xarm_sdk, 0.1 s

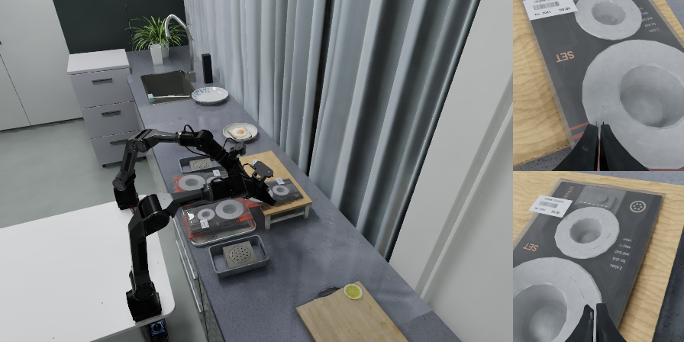R 482 -185 190, 67 42 -61, 39 -90 -18, 0. L 457 -48 161, 61 -38 -70, -37 -91 17, 0. Camera 84 -1063 977, 31 75 -59, 92 -38 0
right.set_servo_cartesian([482.0, -185.0, 189.7, -163.4, -50.5, 10.6])
right.set_gripper_position(0)
left.set_servo_cartesian([457.4, -47.5, 160.7, 166.1, -44.0, -12.0])
left.set_gripper_position(0)

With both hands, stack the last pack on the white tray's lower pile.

right.set_servo_cartesian([482.1, -193.9, 171.8, -159.9, -46.7, 7.6])
left.set_servo_cartesian([482.0, -23.4, 174.8, 168.5, -48.2, -10.9])
